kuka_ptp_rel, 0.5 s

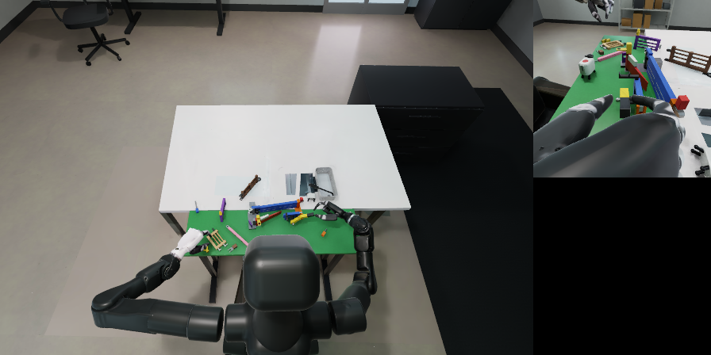R joints -26 -31 -5 11 2 8 54, 460 -220 124, -5 95 -31, 100 6 2, 22, tips 2 92 166, 2 134 185, -10 96 122, -27 101 119, -48 106 117. L joints -25 83 -64 -21 0 -5 30, 352 267 108, 23 -60 -77, 82 -30 48, 27, tips -4 101 164, -3 148 172, 7 110 114, 24 113 115, 42 111 114. Camera -88 40 1249, 56 -3 -83, -4 -100 1

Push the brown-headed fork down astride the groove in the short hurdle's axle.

R: GRIP(27.4)
L: PTP_REL {A1 -17.89, A2 -9.82, A3 -5.49, A4 -0.36, A5 8.19, A6 5.51, A7 -31.77}
L: GRIP(31.9)
